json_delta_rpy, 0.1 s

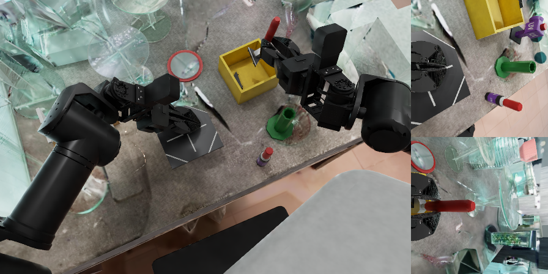R 525 -254 180, 91 1 -42, -5 -99 -12, 18. L 432 -28 79, -22 -65 -73, -94 33 -1, 0. Camera 171 56 836, 28 -12 -95, -38 -92 0

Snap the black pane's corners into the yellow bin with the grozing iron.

{"right": {"position": {"x": 0.3, "y": 7.1, "z": -2.6}, "rotation": {"roll": -8.6, "pitch": 0.7, "yaw": -0.1}, "grip": 0.00}, "left": {"position": {"x": 2.8, "y": 0.5, "z": 0.0}}}
